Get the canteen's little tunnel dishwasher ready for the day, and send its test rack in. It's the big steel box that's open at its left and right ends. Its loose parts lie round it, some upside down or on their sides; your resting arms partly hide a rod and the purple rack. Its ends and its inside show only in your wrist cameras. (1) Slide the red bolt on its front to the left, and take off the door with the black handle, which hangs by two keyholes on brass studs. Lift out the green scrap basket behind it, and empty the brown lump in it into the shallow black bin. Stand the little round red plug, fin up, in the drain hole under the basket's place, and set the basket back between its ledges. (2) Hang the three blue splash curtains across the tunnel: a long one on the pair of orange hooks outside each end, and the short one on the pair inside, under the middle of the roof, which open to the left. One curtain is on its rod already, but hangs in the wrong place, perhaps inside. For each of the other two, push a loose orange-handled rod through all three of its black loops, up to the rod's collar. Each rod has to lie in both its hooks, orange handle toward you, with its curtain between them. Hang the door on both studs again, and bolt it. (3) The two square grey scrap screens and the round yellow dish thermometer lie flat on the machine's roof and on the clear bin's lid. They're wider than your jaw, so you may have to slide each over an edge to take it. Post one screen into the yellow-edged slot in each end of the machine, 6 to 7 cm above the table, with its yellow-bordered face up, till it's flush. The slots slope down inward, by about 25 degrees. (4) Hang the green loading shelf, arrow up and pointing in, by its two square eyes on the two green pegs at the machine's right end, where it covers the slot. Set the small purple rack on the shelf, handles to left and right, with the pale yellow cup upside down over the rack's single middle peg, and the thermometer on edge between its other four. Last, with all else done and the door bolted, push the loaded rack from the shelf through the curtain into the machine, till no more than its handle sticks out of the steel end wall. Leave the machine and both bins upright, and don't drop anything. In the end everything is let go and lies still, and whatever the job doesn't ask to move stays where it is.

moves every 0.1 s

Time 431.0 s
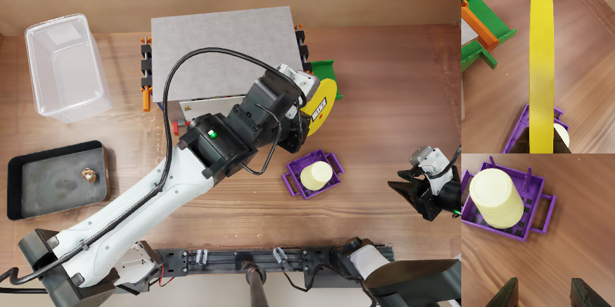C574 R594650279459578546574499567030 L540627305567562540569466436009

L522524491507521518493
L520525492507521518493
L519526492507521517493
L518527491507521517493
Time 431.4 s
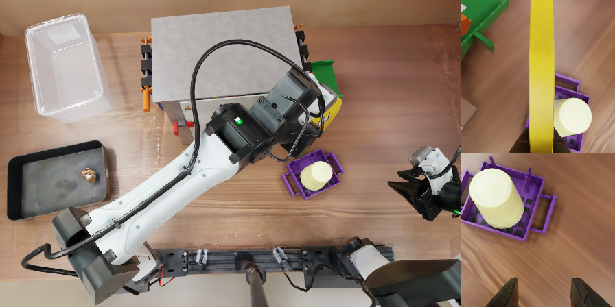C574 R594650279459578546574499567030 L543636303559575530561482423009

L517528490507520518493
L516529491507520518493
L514532493507516515493
L511532495506512511493
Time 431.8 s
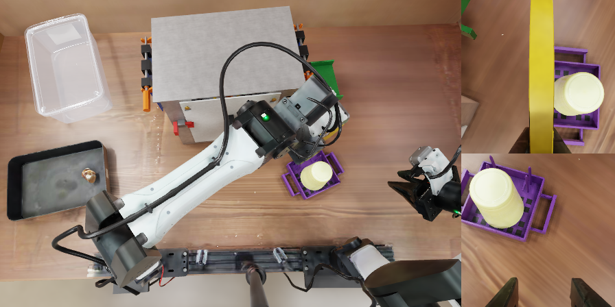C574 R594650279459578546574499567030 L546644300551583523548494413009

L509531495504509509493
L507524495503506506493
L505527494501503505493
L504528493500502504493
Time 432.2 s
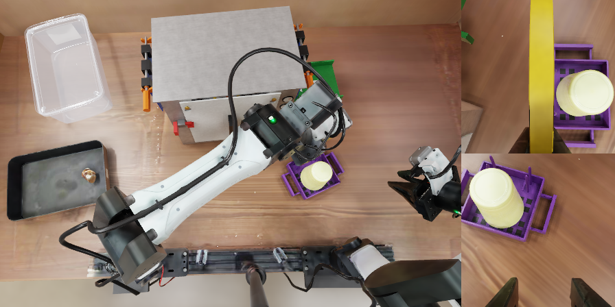C574 R594650279459579546574499567030 L547648301549584524544500410009

L503530492499501504493
L503528492499501504493
L503527492498501503493
L503526492498501503493
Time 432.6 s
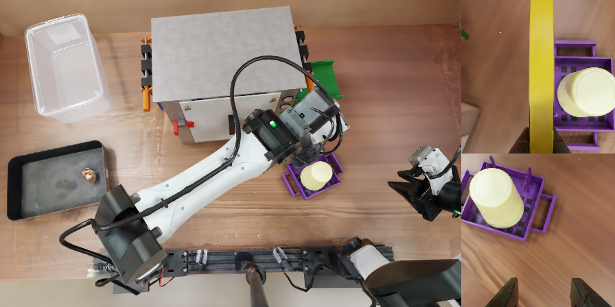C574 R594650279459579546574499567030 L548652301549584524544500410009

L502526491498501503493
L502526491498501503493
L502523491498501503493
L502519491498501503493
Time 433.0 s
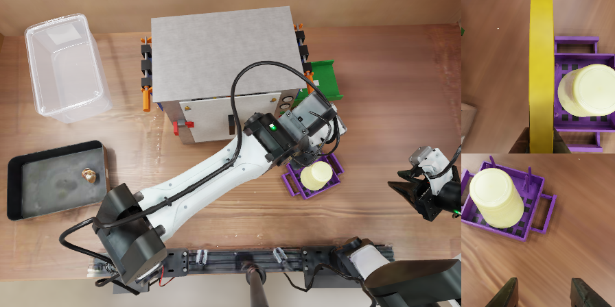C574 R594650279459579546574499567030 L548655301549584524544500410009

L503516491498501503493
L503516492498501503493
L503516492499501503493
L503516492499501503493
L502515493498500503493
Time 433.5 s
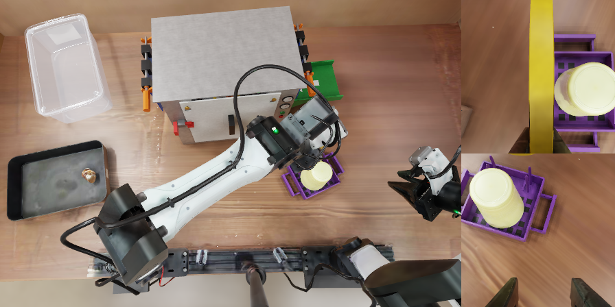C574 R594650279459579546574499567030 L548656299548585523542500409009

L500511496
L499505500
hold
hold
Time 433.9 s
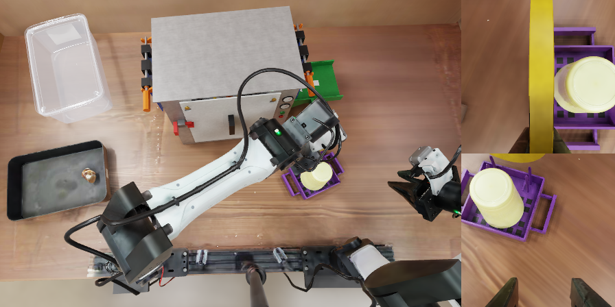C574 R594650279459579546574499567030 L548658298547586522542500409009

hold
L500504500
L500507499
L500509499
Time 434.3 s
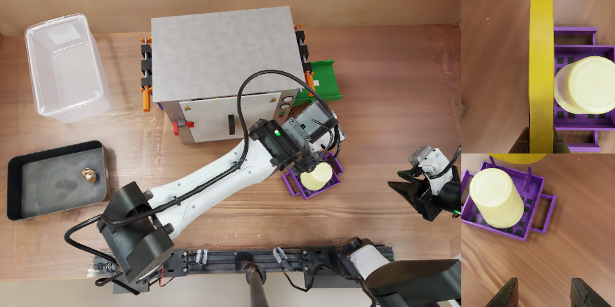C574 R594650279459579546574499567030 L548660298546586522543500410009

L500509498501501500493
L501507499
L501507498
L501505498
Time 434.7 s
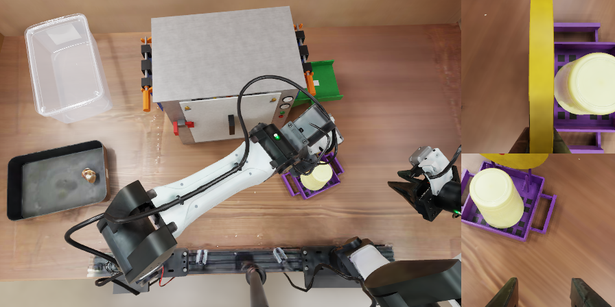C574 R594650279459579546574499567030 L548663298547586523543500410009

L501505498
L500503499
hold
hold
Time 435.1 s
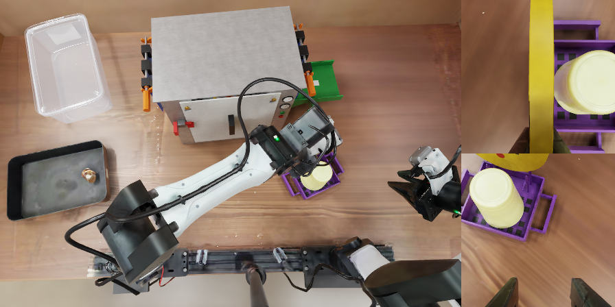C574 R594650279459579546574499567030 L548664298547586522543500410009

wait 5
L501501499
L501502499
L500502499500500501493
L500502500
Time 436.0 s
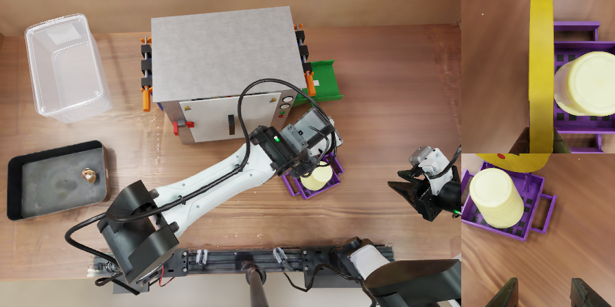C574 R594650279459579546574499567030 L549664298547585523543501410009

L500504500
L500504500
L500506500
L500507500
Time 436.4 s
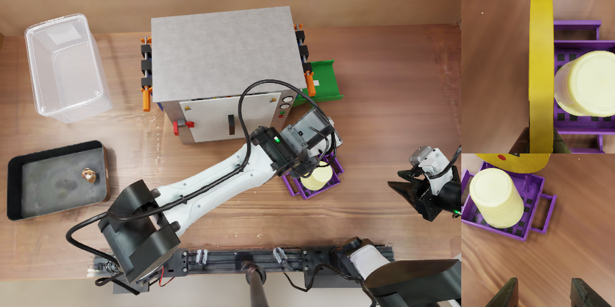C574 R594650279459579546574499567030 L549665298547585523543501410009

L499509500
L499509500
L499509500
L499509500
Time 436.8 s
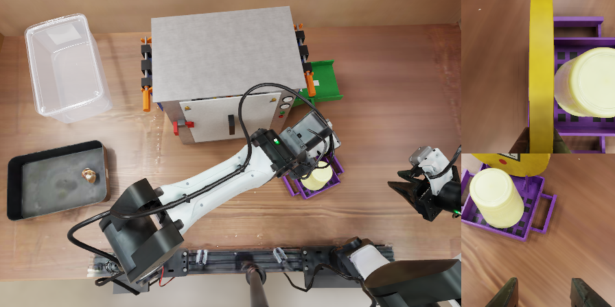C574 R594650279459579546574499567030 L549668298547586523543501410009

L499510500
L500510501
L499509500
L499509500
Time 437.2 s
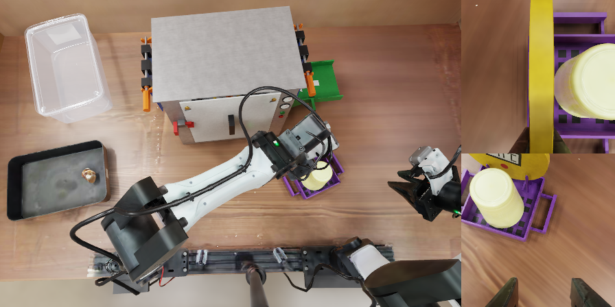C574 R594650279459579546574499567030 L549670298546586523543501410009

L499509500
L500508501
L499509501
L499510501
